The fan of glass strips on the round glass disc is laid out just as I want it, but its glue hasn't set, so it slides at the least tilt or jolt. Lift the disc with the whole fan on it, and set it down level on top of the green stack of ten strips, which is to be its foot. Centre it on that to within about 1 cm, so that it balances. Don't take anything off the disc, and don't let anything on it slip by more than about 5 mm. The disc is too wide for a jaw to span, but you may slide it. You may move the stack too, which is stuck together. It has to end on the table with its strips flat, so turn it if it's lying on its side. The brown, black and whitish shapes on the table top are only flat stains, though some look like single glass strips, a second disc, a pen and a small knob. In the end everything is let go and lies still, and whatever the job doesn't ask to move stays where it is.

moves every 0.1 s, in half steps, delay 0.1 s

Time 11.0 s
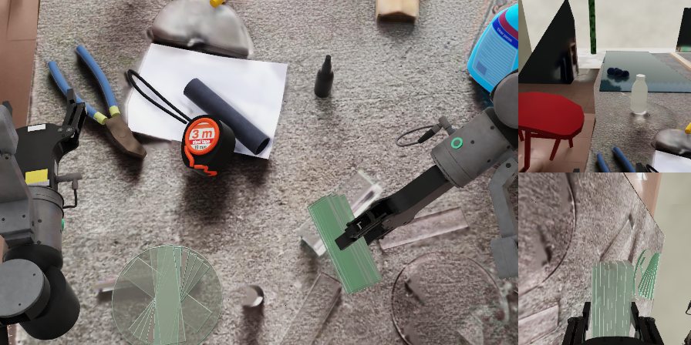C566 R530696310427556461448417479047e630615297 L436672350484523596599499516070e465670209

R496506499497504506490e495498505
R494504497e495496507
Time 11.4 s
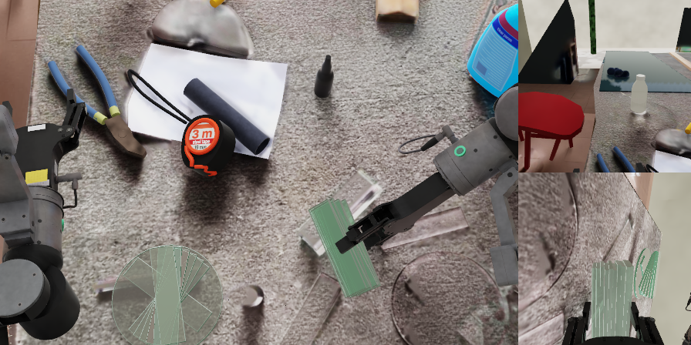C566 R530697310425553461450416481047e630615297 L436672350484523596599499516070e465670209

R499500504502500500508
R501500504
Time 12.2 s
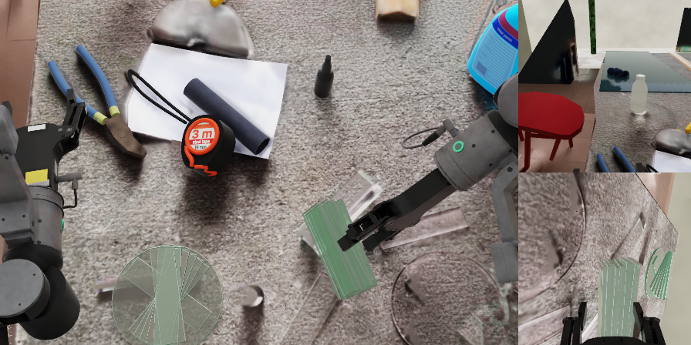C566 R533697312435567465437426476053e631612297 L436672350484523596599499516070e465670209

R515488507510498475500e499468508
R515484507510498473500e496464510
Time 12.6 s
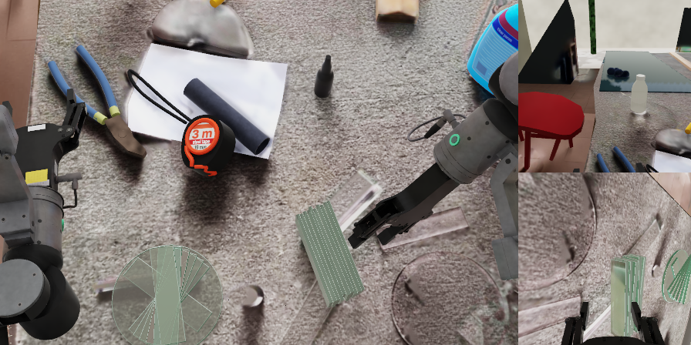C566 R537695313450581470423442472052e631605298 L436672350484523596599499516070e465670209

R507448507513498470500
R505436507513498468500
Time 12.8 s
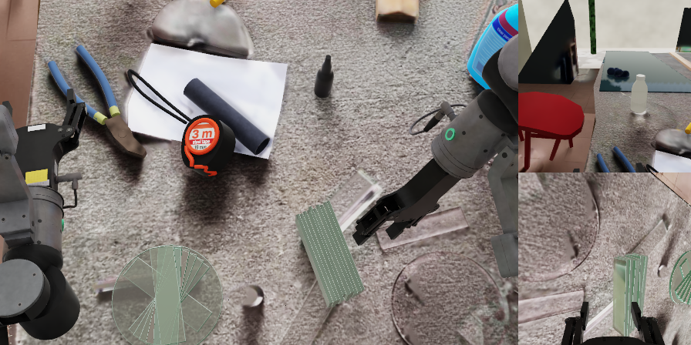C566 R539691313459587473417452471052e630602300 L436672350484523596599499516070e465670209

R499440506512498476500
R499454506511498484500
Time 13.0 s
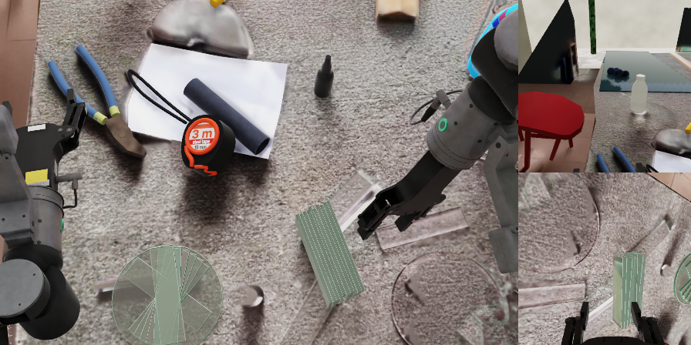C566 R539684313468592476413462469052e629598301 L436672350484523596599499516070e465670209

R499478504505498493500
R498492502
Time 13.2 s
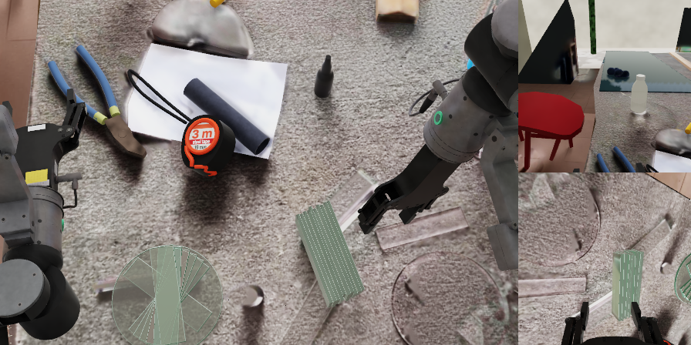C566 R539682314471593478412465467052e628596302 L436672350484523596599499516070e465670209

hold
hold
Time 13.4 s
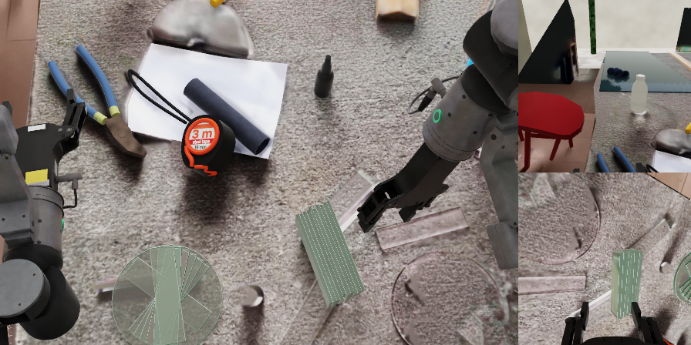C566 R538682314472594479412466468052e627595302 L436672350484523596599499516070e465670209

R488506496503500492500
R477512492507500485500
R456518483509500473511
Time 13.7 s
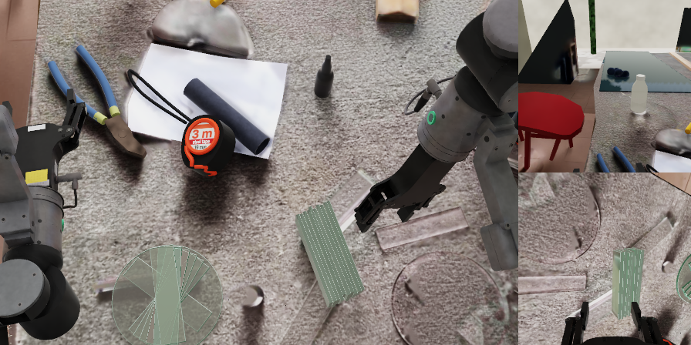C566 R536683313479596482409474468054e621594306 L436672350484523596599499516070e465670209

R443524478512502465511
R439528476512498465514
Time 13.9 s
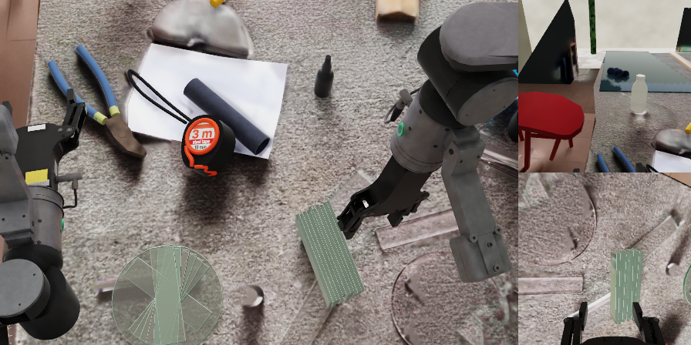C566 R531685312488598485406484469062e613593310 L436672350484523596599499516070e465670209

R443532476511498467508
R464542484508498479505
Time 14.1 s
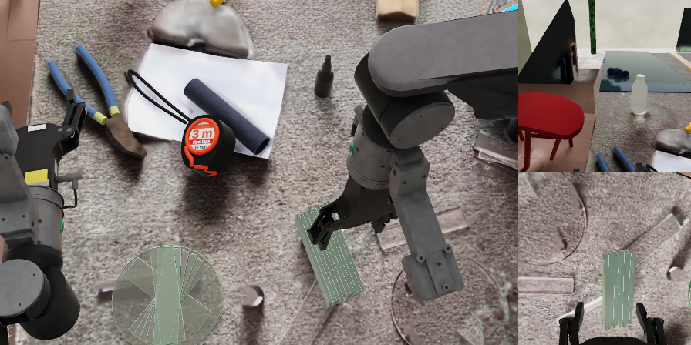C566 R525689310501599490405497468069e598593315 L436672350484523596599499516070e465670209

R482550489502498490500e435496512
R497548495499500496495e463494504
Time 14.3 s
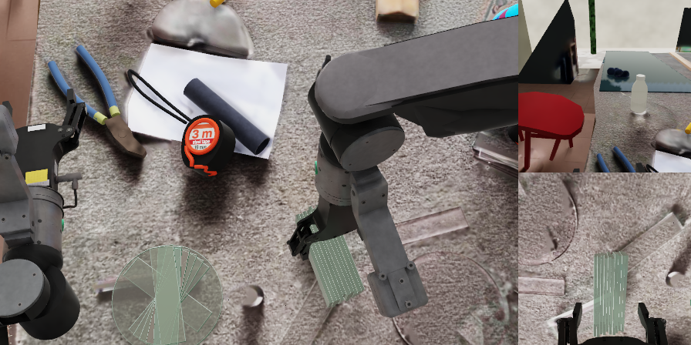C566 R523693308502599489405499468069e593592316 L436672350484523596599499516070e465670209

R502538502502500498495
R502526502502500500493
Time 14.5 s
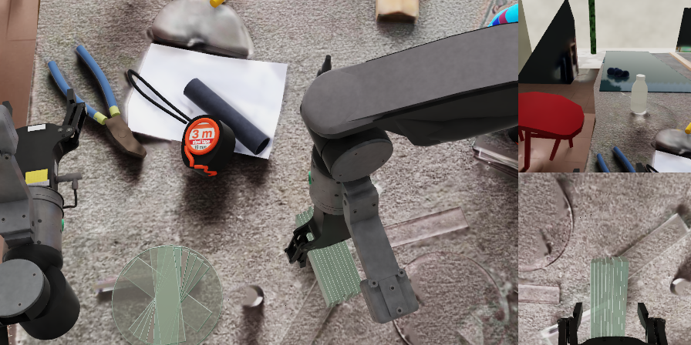C566 R523696309503600491405500468066e591592316 L436672350484523596599499516070e465670209

R503522496
R500512498498500500472
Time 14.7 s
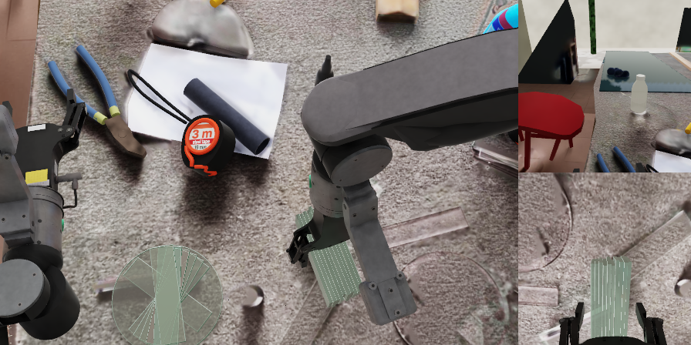C566 R523699309503599490405500468057e591593317 L436672350484523596599499516070e465670209

R500506498500500500473e492494501
R500502498500500500483e492490501
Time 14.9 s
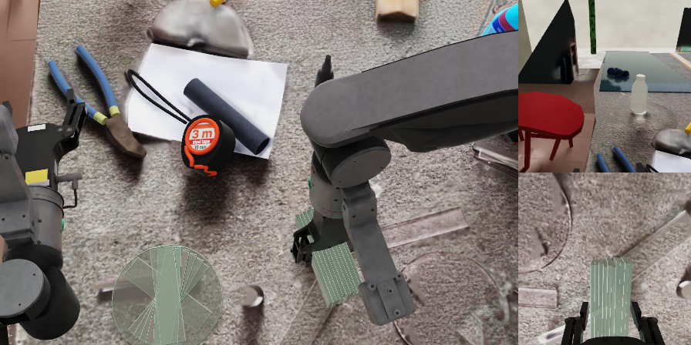C566 R523699309503599490405500468047e590593317 L436672350484523596599499516070e465670209

R500502498500500498489
R500502498500500498489
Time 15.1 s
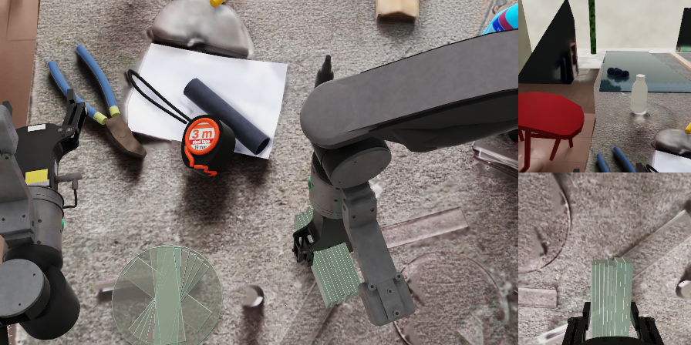C566 R523699309503599490405500468047e589592317 L436672350484523596599499516070e465670209

R500502498500500500489
hold
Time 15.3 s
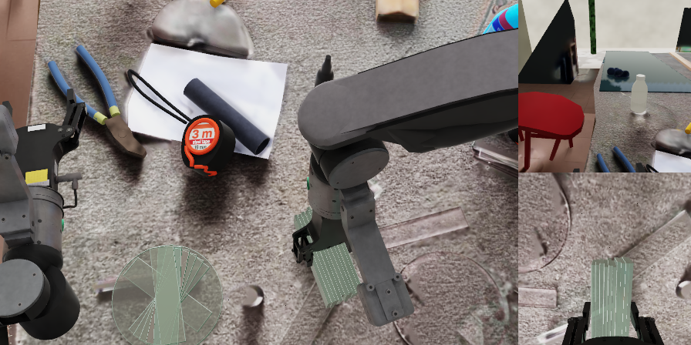C566 R523699309503599491405500468047e589592317 L436672350484523596599499516070e465670209

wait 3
R502492500497500504490
R504484501496500510490
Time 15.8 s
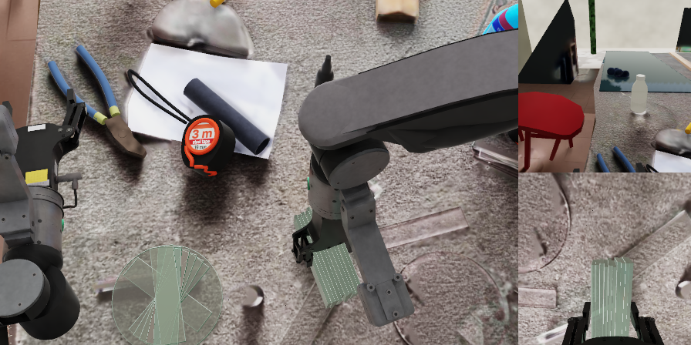C566 R523699308502599490405499467047e591592316 L436672350484523596599499516070e465670209

R506480503492500521490
R505480505491500529490
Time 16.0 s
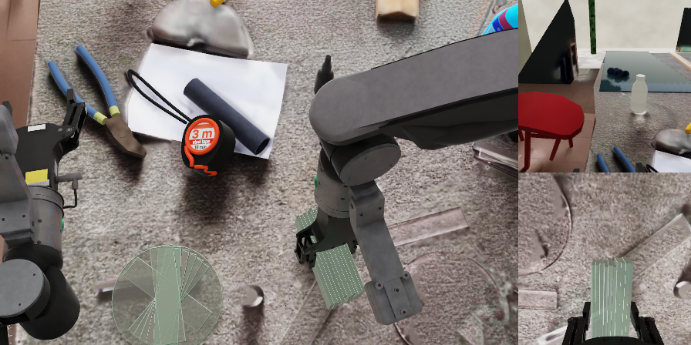C566 R524697308493599486406489467047e598592315 L436672350484523596599499516070e465670209

R509484508491502533490
R507486507488502535490
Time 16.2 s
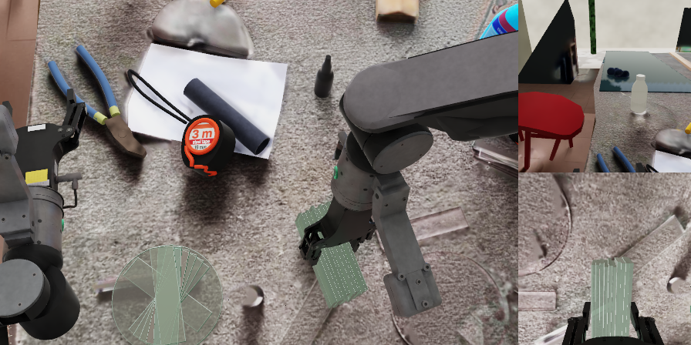C566 R524696309484597484408479467047e604593314 L436672350484523596599499516070e465670209

R509490506488504535490
R510494504489504533490
